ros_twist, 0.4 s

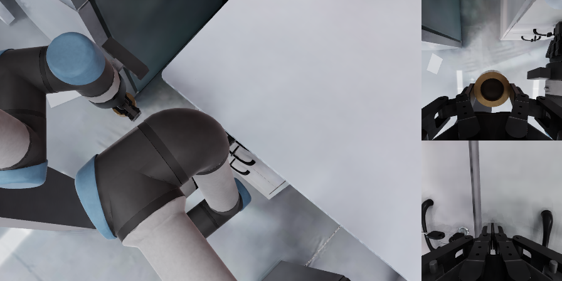R 313 -56 489, 86 -41 -29, 27 -10 96, 1. L 263 180 678, 7 -3 -100, -34 -94 0, 48. Camera 60 -102 1585, 21 8 -97, 36 -93 0

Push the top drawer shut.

right_twist: {linear: {x: 0.007, y: -0.003, z: 0.000}, angular: {x: 0.00, y: 0.00, z: 0.00}}
right_gripper: {position: 0.000}
left_twist: {linear: {x: 0.000, y: 0.000, z: 0.000}, angular: {x: 0.00, y: 0.00, z: 0.00}}
left_gripper: {position: 0.008}
